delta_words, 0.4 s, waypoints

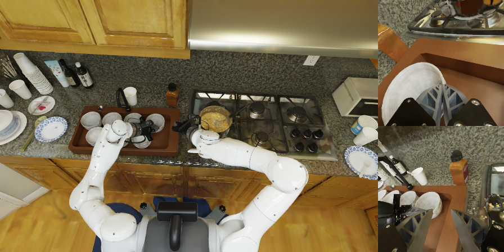R -34 883 628, -44 50 74, 89 33 31, 27. L -161 1024 684, 56 65 52, 43 31 -85, 2. Camera 1113, 2 83 56, 100 -2 0

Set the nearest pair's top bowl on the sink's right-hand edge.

R left 28 down 2 near 6 tipnear 2 ccw 1 tipright 1 close 1 L left 1 up 45 near 6 tipaway 0 close 2
